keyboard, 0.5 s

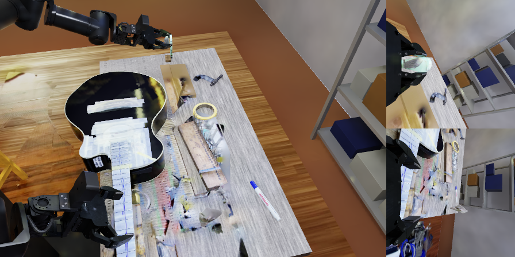R -152 682 333, 76 57 29, 36 0 -93, 107. L -110 707 1184, 89 33 32, 12 50 -86, 42. Camera 855, 0 74 68, 100 0 0

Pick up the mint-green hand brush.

L> a73 s9 j1 x42
